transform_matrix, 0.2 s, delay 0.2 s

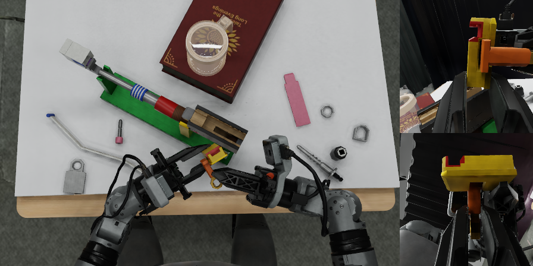R 191 -43 219, 28 94 22, 26 15 -95, 11. L 228 -29 205, 42 -87 25, -84 -47 -26, 18. Camera 125 -11 952, 18 -1 -98, -4 -100 0
right matrix: 0.926 0.258 0.276 0.191 -0.320 0.149 0.936 -0.043 0.200 -0.955 0.221 0.219; gripper: 0.011
left matrix: -0.341 -0.842 0.418 0.228 0.102 -0.475 -0.874 -0.029 0.934 -0.256 0.248 0.205; gripper: 0.018

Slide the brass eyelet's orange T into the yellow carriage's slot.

right matrix: 0.925 0.260 0.277 0.193 -0.321 0.146 0.936 -0.044 0.203 -0.955 0.218 0.218; gripper: 0.000
left matrix: -0.340 -0.843 0.417 0.228 0.102 -0.474 -0.875 -0.029 0.935 -0.255 0.247 0.205; gripper: 0.000
